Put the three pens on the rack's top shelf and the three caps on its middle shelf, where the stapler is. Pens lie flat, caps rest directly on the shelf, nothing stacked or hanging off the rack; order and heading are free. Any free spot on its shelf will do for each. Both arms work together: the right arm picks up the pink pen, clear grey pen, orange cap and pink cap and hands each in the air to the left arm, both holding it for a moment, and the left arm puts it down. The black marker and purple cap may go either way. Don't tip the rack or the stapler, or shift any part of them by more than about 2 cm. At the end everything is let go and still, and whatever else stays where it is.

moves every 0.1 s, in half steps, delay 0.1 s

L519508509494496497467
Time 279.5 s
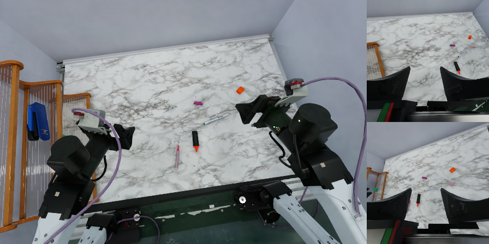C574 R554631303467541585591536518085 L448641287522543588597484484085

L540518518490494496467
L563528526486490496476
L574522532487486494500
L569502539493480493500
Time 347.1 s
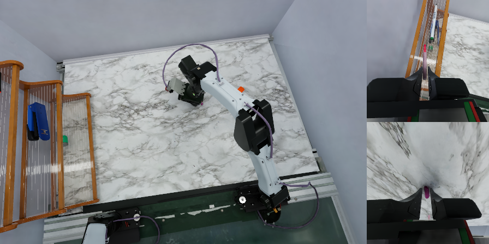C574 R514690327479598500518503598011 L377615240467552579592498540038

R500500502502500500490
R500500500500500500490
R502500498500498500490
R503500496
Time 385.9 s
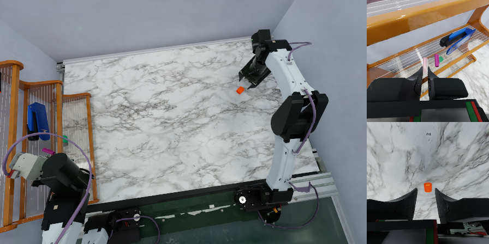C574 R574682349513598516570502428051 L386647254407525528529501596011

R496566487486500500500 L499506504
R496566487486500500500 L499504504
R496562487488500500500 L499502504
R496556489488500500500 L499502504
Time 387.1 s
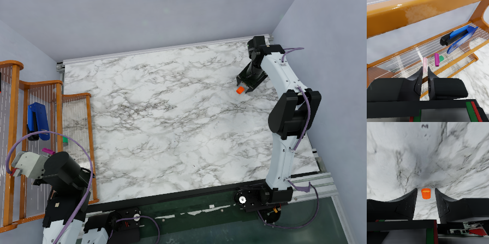C574 R574691348513599510570498428051 L386647254407525528529501596011

R500500500500500500460 L500500500498500500537
R500500500500500500460 L500500500498500500537
R501500496498500500460 L500500500498500500532
R503498494498500500475
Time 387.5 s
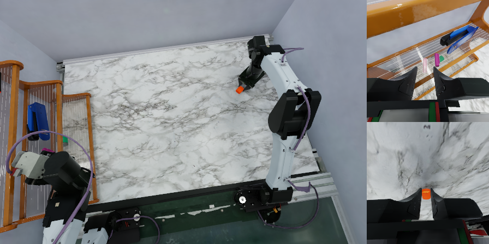C574 R573691348513599511570499428025 L386647254407525527529502596047

R501498494498500500475
R501500494498500500475
R501500494
R499476496 L512484498
R497452495 L525468494
R489422494 L532464491
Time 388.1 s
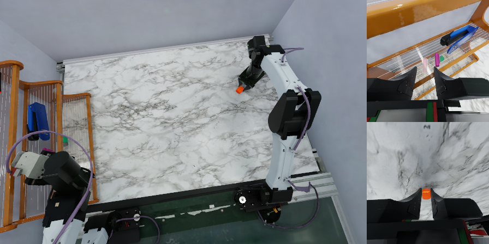C574 R573690347513599509570498428025 L387647254408526528530503595047

R484396498 L532462489
R480390497504498501490 L523464483506494503500
R454412483502492500490 L530464491510498504500
R432436471498488500490 L538460500516506502500
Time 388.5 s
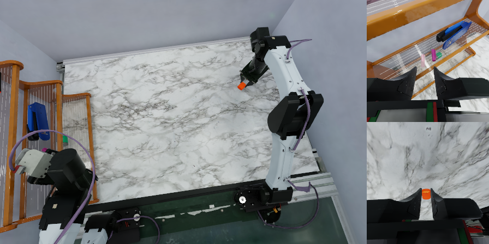C574 R571678348512599511571499429025 L392645254409528531533505594047

R416452465498486500490 L545456509520510503500
R408452467502484500490 L544460517524516504500
R411450472506486503490 L543464523524518504500
R418450471508486503490 L542470529524520502500
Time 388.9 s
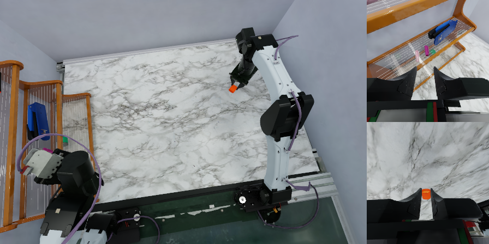C574 R557678342512599507578495438025 L400642258414527543544500590047

R422448467508488503490 L550482530522524501500
R420448465510486504490 L560496528516526502500
R418448467512486504490 L567502527512530502500
R416450465511486506490 L574504522510530502500
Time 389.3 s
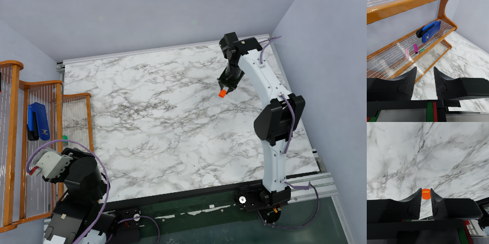C574 R545677335511599506584493446025 L410641262422524558558494581047

R416452465511486506490 L573506513510528502500
R420454467513488506490 L576508508508528501500
R421454463513486508490 L574510504508526501500
R423454460513486508490 L572510503510524502500
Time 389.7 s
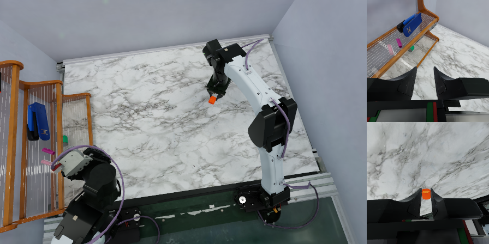C574 R532676327511599506589493455025 L423644265436524573574495567047

R423452460513486508490 L569512501508522501500
R424452456513486508490 L568514503508522501500
R424456454511486508490 L572512507508522499500
R429458450511486508490 L573514510508524499500
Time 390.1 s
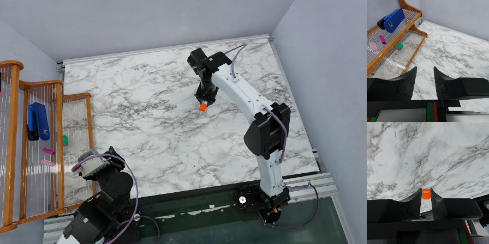C574 R521675318510599507593494464025 L436647266449524583585496553047

R431458447511486510490 L576512508509526497500
R436458441509486509490 L578510506509526495500
R436456443511486510490 L580508507509528495500
R434456441510486512490 L584510509507530497500
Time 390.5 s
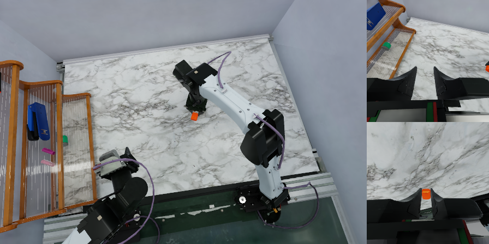C574 R512675308509599507596493474025 L448650267462524589592497540047

R437458437508486511490 L585516511505532497500
R441460436508486511490 L589514512505534497500
R450460446508488511490 L595512511505536495500
R459462453508490511490 L602510510505538495500
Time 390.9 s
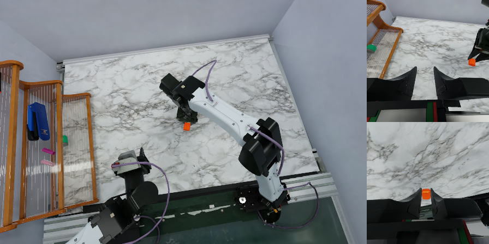C574 R504674296508599508599494485025 L460655268477525594597499524047

R467462466508494511490 L594506507505536495500
R476464486508500511490 L596506509505538493500
R482464499508502511490 L598506509505538493500
R487464506507504509490 L596506509505538493500
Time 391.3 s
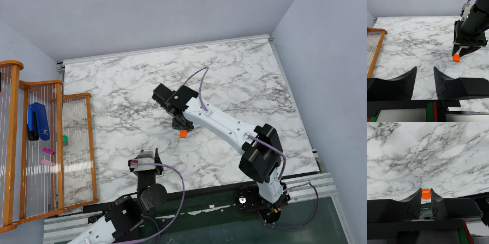C574 R501674291507599509599494489025 L473658269493527596600500507047

R489464506507504509490 L602506506505540493500
R489464506507504509490 L606500507506542491500
R489464508507504509490 L602496506506540491500
R489466508507502509490 L595492511506534489500
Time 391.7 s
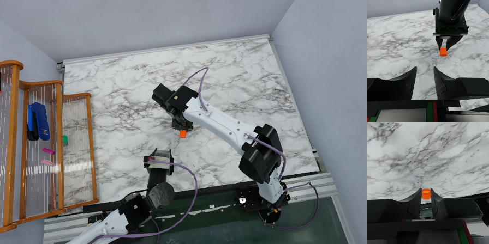C574 R501674291506599509599495488025 L485665270510530595599503489047

R489470506507502509490 L594482519508530487500
R491478505505500507490 L579472541510516487500
R495490503 L564466559510504487500
L543460551510498485500
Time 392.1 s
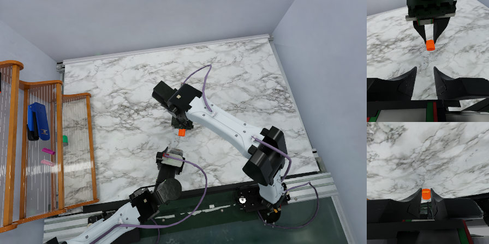C574 R500669292502599513599499487025 L494669273519533592597504478047

R498506498 L528464553510494487500
R500508498 L519470549510492489500
R500508498 L520474552507492491500
R500508498 L519474548507492491500
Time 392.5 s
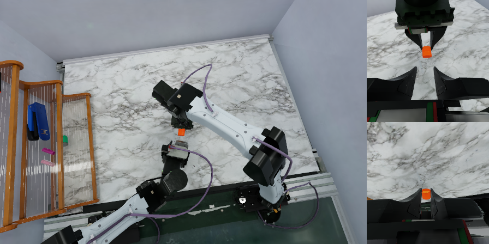C574 R500669292502599513599500487025 L496669279516533593598505482047

R500508498 L518470541510494489500
R502508498 L517472535510494489500
R502508498 L515474533509494491500
R502508500 L515472533509494491500
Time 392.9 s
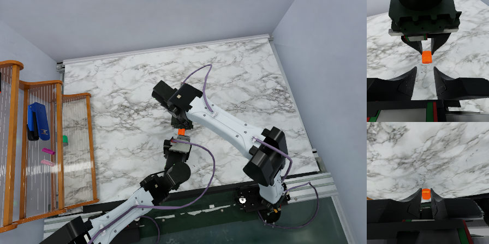C574 R500669292502599513599500487025 L497671282513534593599505484047

R502508498 L515468535510494489500
R502508498 L513468534510494489500
R502506500 L512468528510496489500
R502506498 L513468522510496489500
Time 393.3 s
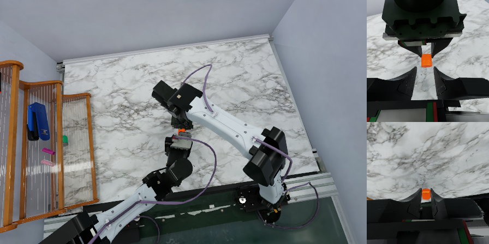C574 R500669292502599513599500487025 L497671285511534593599506486047

R502506498 L513466518510498489500
R502506500 L514466516510498489500
R502506500 L514466516510498489500
R502506500 L512466516510498489500
R502506500 L512468516509498491500
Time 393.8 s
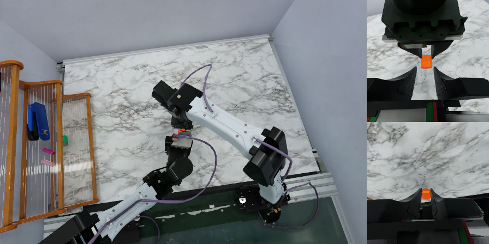C574 R500669292502599513599500487025 L498670286512533594599504486047

R502506500 L506478511507498493500
R500506500 L501488506
R500504500 L498496502
L496500499
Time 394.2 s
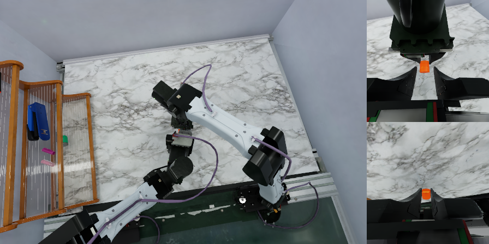C574 R500670292503599512599499487025 L500667287513529595599501486047

L496502499
L496502499
L496502499
L496502499
L496502499
L496502499
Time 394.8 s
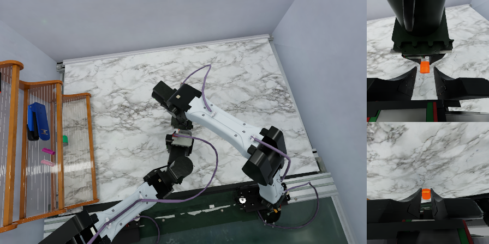C574 R500670292503599512599499487025 L499667287512529595599501487047

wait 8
L498502498500500502460
L498502498498500502460
L498502498498500502466
L498502498500500502476
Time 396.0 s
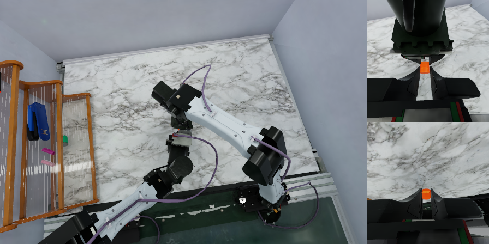C574 R499670292502599512599500487025 L499667287512529595599501487026

L498502498500500500476
L498502498500500500476
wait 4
R502498500500500500535
R502498500500500500535
R502500500500500500532
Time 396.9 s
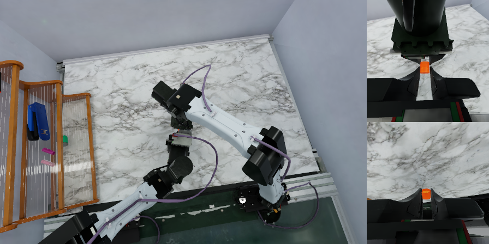C574 R499670292502599512599500487057 L499667287512529595599502487026

hold
L504496501
L504496501
L504496501
R504488511504504503500 L501496484
R504474523505506507500 L499496469
R512460542509512509500 L495490444
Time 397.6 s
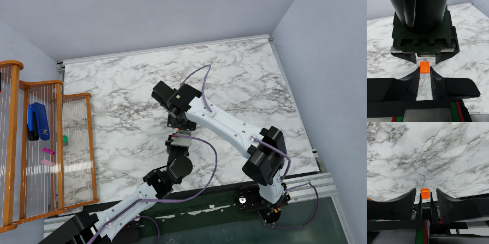C574 R499670292502599512599500487059 L497668286511530595599503488026

R519446562512516514500 L495482426500500498490
R527446563512518512500 L473476429499490496490
R532452554511516510500 L447476439499480496490
R530456539509514509500 L425482452498472498490
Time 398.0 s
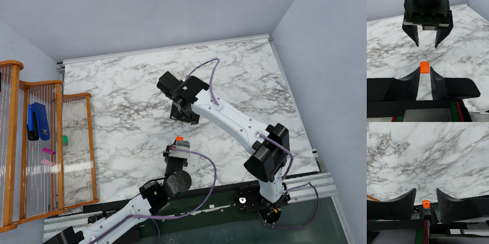C574 R503667300500599515598503479059 L496663276512527595599501488026

R530456527509508507500 L411490460498468500490
R533458521507504507500 L406494465498468502490
R538462516507502505500 L399496472499466504490
R531474507 L426502480497474504490
